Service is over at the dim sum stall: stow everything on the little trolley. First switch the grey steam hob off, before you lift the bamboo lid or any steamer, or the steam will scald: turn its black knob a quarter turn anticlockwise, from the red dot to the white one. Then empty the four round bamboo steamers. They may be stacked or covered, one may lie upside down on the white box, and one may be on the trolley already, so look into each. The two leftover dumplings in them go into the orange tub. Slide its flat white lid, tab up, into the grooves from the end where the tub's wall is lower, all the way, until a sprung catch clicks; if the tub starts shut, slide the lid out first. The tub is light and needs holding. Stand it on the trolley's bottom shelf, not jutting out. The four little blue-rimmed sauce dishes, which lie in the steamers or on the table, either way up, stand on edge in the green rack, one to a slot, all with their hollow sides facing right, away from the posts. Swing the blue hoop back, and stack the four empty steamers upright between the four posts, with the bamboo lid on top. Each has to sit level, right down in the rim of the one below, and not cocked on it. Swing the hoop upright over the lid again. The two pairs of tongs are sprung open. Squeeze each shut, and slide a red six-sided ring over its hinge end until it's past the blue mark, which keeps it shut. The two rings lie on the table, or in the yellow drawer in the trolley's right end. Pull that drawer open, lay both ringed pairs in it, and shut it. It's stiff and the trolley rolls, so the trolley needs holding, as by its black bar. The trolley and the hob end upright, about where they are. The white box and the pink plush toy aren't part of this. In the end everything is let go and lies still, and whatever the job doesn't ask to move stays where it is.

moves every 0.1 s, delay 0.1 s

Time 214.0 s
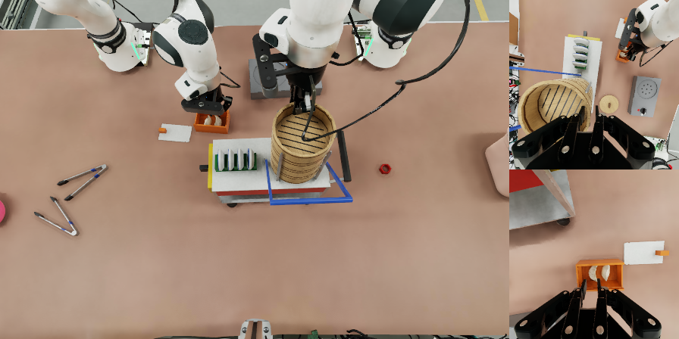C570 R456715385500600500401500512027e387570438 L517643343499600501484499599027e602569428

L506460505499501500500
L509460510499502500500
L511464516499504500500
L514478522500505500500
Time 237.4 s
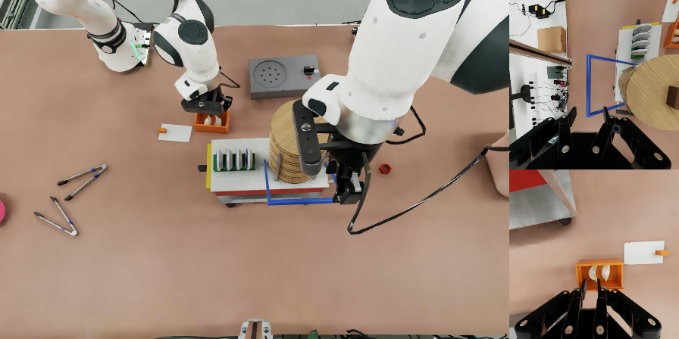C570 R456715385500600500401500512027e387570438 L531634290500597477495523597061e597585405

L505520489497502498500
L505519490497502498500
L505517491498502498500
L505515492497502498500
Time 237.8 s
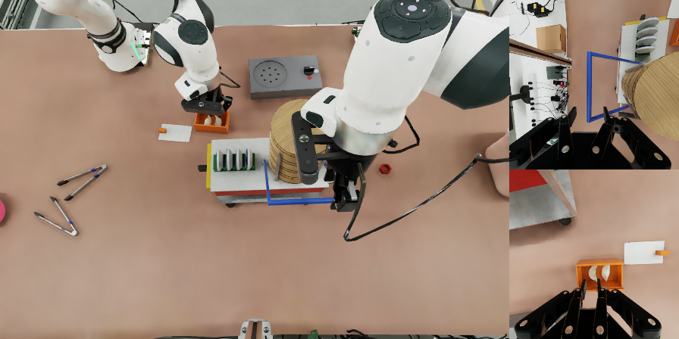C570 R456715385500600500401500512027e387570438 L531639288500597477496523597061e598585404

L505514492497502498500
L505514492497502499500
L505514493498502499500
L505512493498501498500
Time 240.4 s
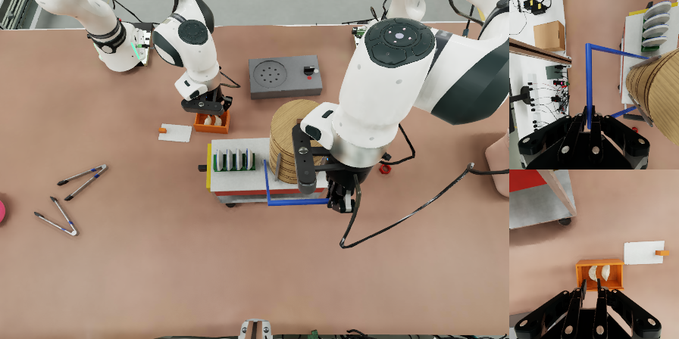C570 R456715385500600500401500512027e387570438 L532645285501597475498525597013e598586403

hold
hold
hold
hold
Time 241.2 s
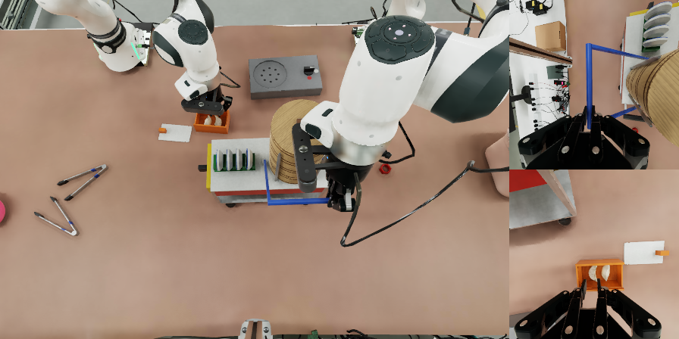C570 R456715385500600500401500512027e387570438 L532645286501596474498526596013e598585405

L500474534
L499471542
L499471546
L499473549
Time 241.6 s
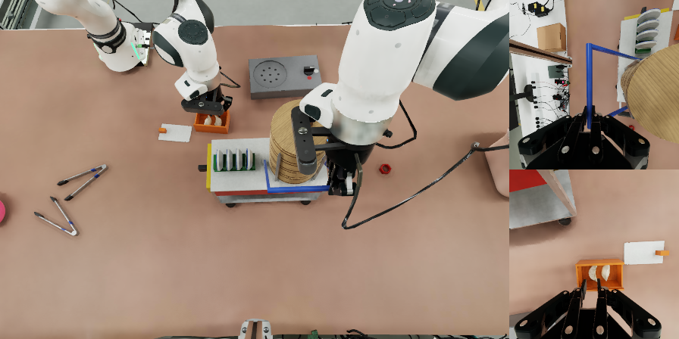C570 R456715385500600500401500512027e387570438 L532639292502596472497528596013e600580410

L499476550
L499480551
L499483551
L500489539
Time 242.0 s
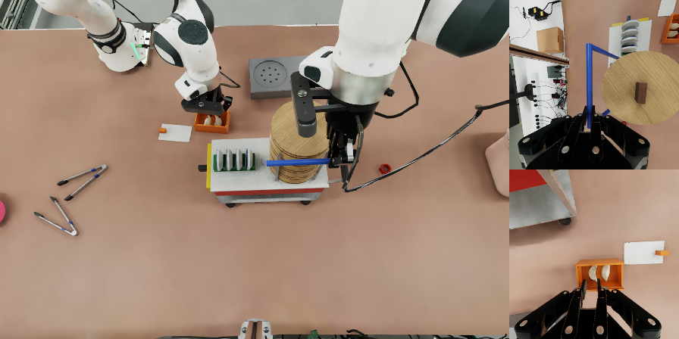C570 R456715385500600500401500512027e387570438 L532633305502596472497528596013e603572420

L500492537
L499494534503501501490
L498495532503501501490
L497496530503501501490
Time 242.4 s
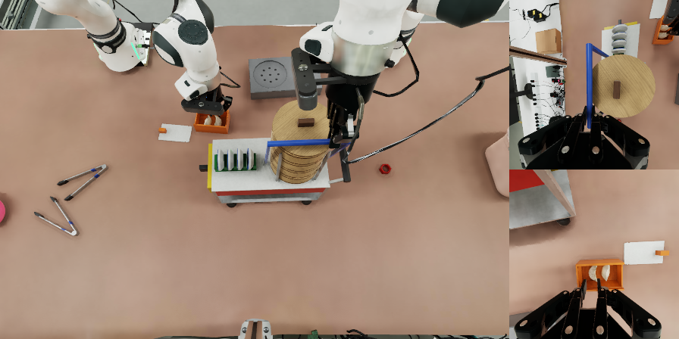C570 R456715385500600500401500512027e387570438 L532630313502596472497528596013e605568428

L496497528503501501490
L496498526503501502490
L496499523503501502490
L496499521503501501490
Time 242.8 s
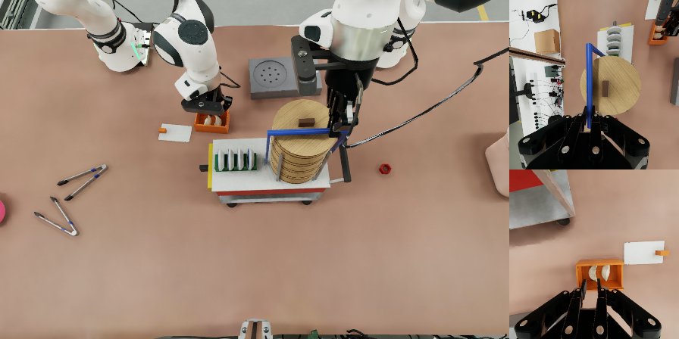C570 R456715385500600500401500512027e387570438 L532629319502596471497529596013e606566432

L496500520503501501490
L496500520504501501490
L495500520504501501490
L495500517504501501490
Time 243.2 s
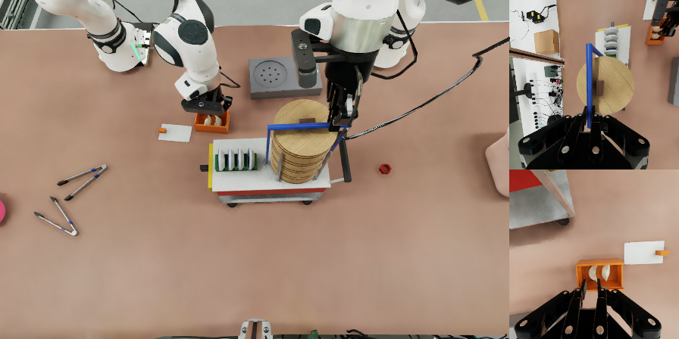C570 R456715385500600500401500512027e387570438 L533629321502596471497529596012e607565435

L495500515504501501490
L495501513504501501490
L495501512504501501490
L495501511504501501490
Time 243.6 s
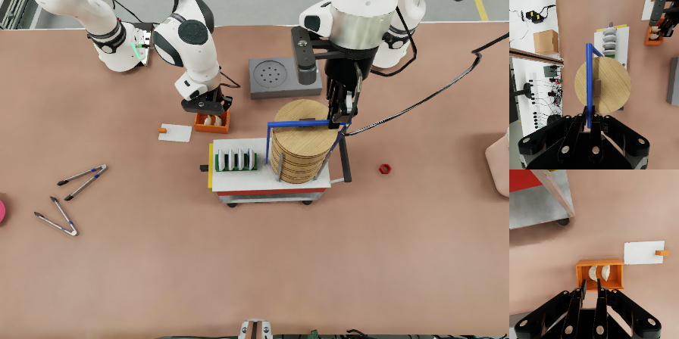C570 R456715385500600500401500512027e387570438 L533629323502596471497529596012e607565436

L495501511504501501490
L496501511503501501490
L496501509503501501490
L498501506
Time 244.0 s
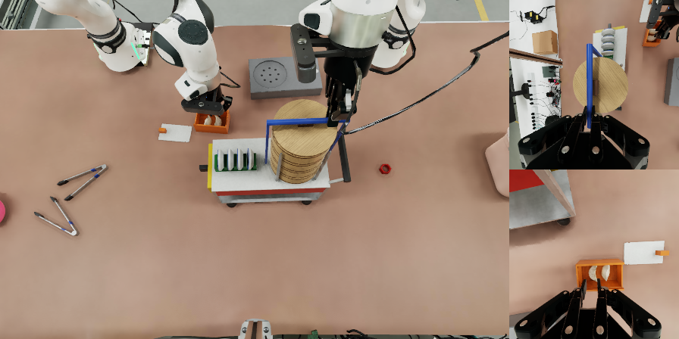C570 R456715385500600500401500512027e387570438 L532629324501596473497527596012e607565436

L499501503
hold
hold
L501501498
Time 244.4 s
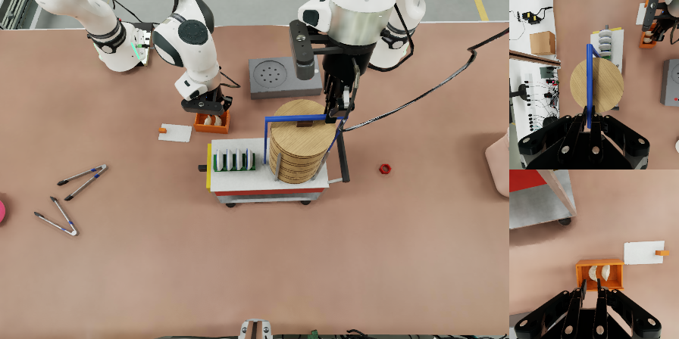C570 R456715385500600500401500512027e387570438 L531629326500597474497526597012e607565437

L501501498
L501501498
L501501498
L501501498
L501501498
L501501498
L501501498
L501501498500500499532
L501501498500500499532
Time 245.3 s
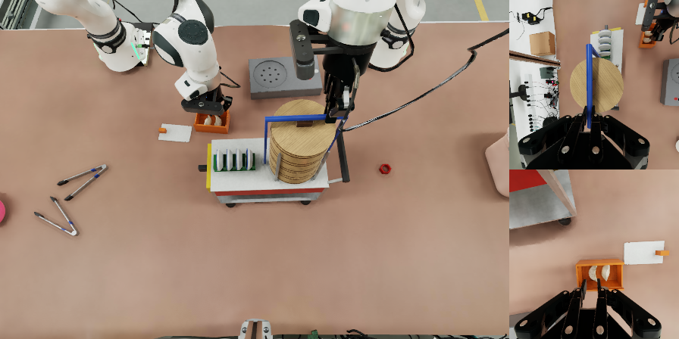C570 R456715385500600500401500512027e387570438 L531629326500597474497526597012e607565437

L501501498500500499532
L499499496499500500522
L497498496498500501508
L497497496
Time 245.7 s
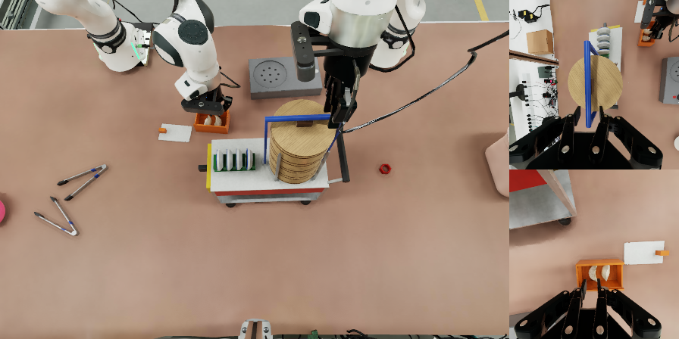C570 R456715385500600500401500512027e387570438 L532630326501597476498524597044e607565437

L497497496
L498498497
L498498497
L499499498
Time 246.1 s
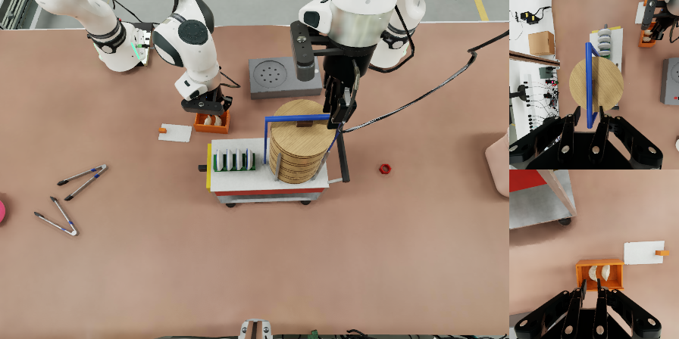C570 R456715385500600500401500512027e387570438 L532629326500597475498525597045e607565437

hold
hold
R495498499500494500500 L501490502
R490496499500488500500 L501481505
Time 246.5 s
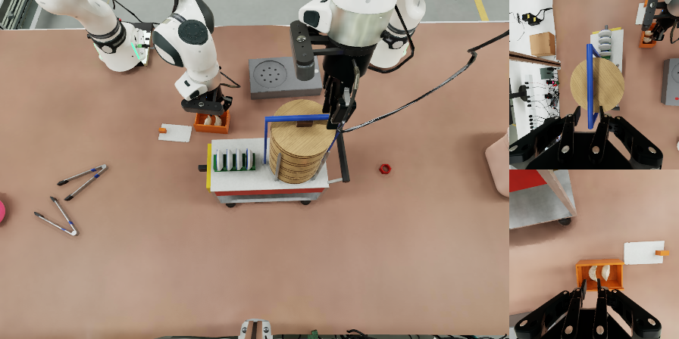C570 R456715385500600500401500512027e386570438 L531629325500597474498526597045e607565437

R484493498500481500500 L497473516500500502500
R479490496499477499500 L493468528501500505500
R474489495499475499500 L487476541503501510500
R472489495499474499500 L484486550504501513500
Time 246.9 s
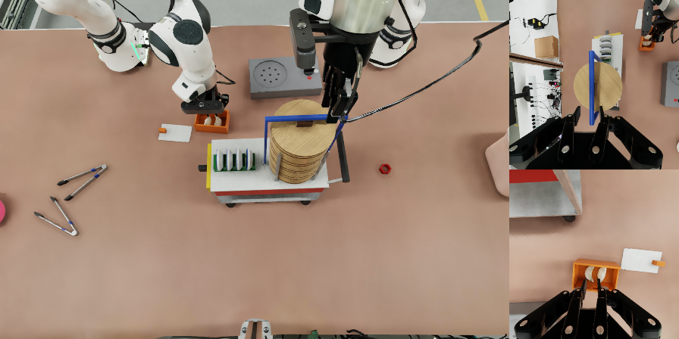C570 R452714384500600500400500494027e384569438 L529623327496596473497527596045e608564439

R470490495498473498500 L484498554504502515500
R469492496498473498500 L484507553503502515500
R467495496498473498500 L485514552503502515500
R465497495498473498500 L485517550502502514500
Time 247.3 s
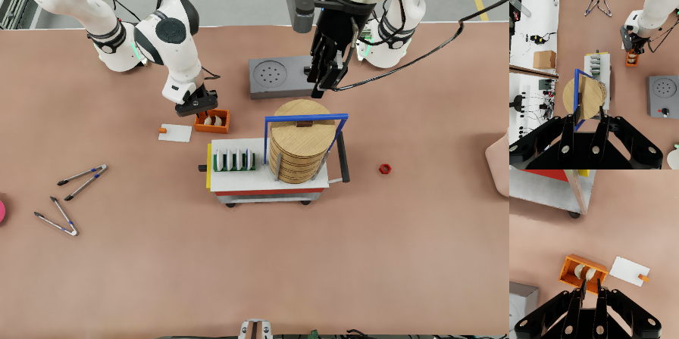C570 R443712383501600500405500468027e379566441 L522621340482596477495522597045e611562449

R464498494498473498509 L485520547502503513540
R463498493498473498509 L484522544502503512540
R463498494499473498509 L483525540502503510540
R464497494499474498500 L482527537502503509530
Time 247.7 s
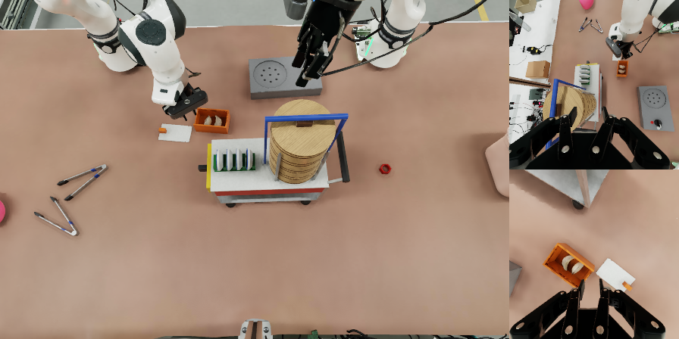C570 R432713381501600499418500442036e373564443 L515627352469593480495520598066e613561458

R465497494499474497500 L481529535502504508516
R466497494499474497500 L481531533502504508500
R468499495499474497500 L482532532503504508500
R469500495499475497500 L482533530504503508500
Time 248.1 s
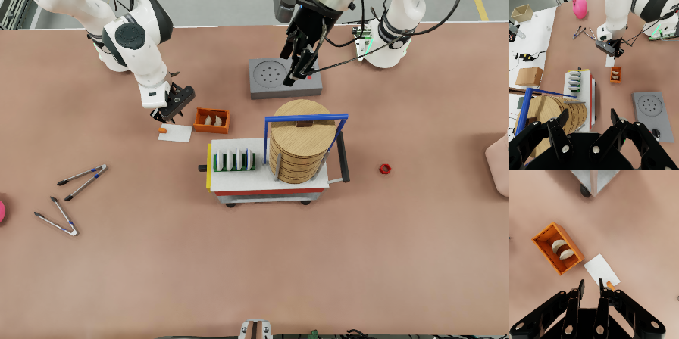C570 R421713380502600499438500421036e369563444 L508637361462591483498518598089e614561460

R472503495499475496500 L482534529504503509500
R474505495499475496500 L481535527505503509500
R476508495499474497500 L480538525505504509500
R478510495499475497500 L479540523506504509500
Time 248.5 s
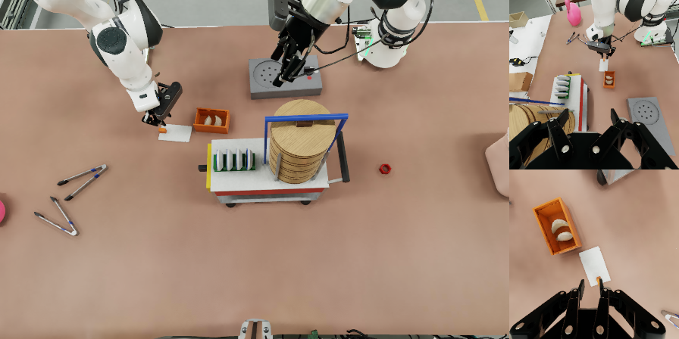C570 R411715379504600499462501408036e366563445 L503647369454588487500514599089e614561460

R482510495499478497500 L479541520506503508500
R484510494499481498500 L479542518507503508500
R490508494499487498500 L478542516506503507500
R496506494499493499500 L477542514506503507500
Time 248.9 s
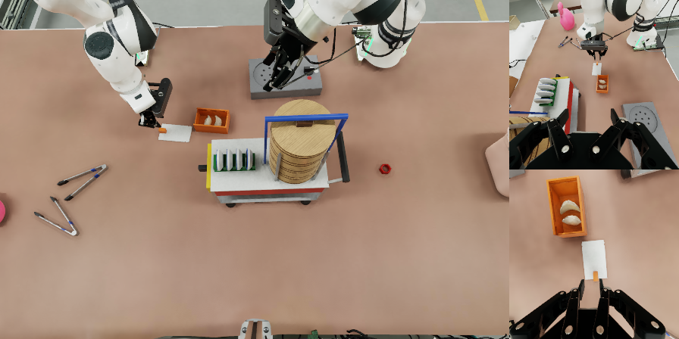C570 R405718379506600500485501401036e365563444 L497659375447585494503509600089e611562455

R499504493 L477542512505502506500
R500504493 L476542510504502505500
R500504493 L475542509504502504500
R500504493 L473542508504502504500
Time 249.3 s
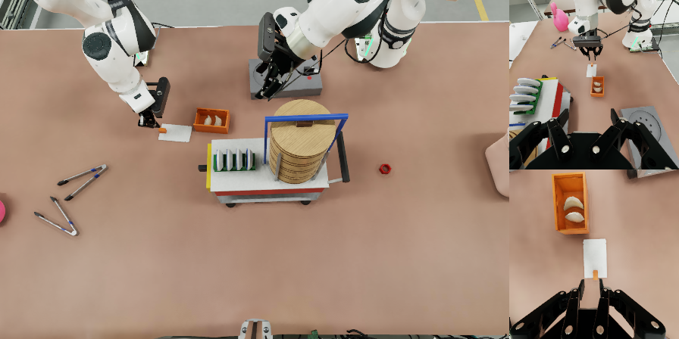C570 R404718379506600500489501401036e365563444 L492672379444583499505505600089e606563447

R500504494 L470540506503502504500
R500504495 L468540504503502504500
R500503496 L467540503503501504500
R501501496 L467541502503501504500
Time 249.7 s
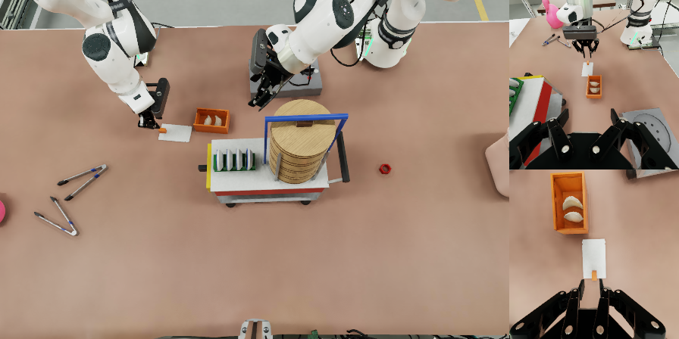C570 R404719378506600500489500401036e366563443 L487685381442582502508503600089e598567438

R502500496 L467542501502501504500
R502499497 L466542501502501503500
R501499498 L466542501502500503500
L467539500502500503500
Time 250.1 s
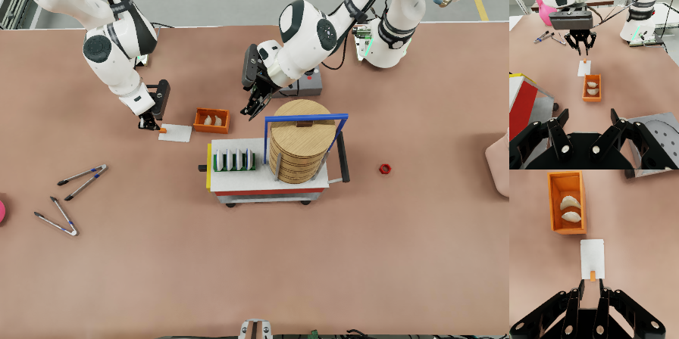C570 R404719377506600499489500401036e367563442 L480698382441581504510502599089e590573428

L473529500502500503500
L476524500
L479520500
L481517500
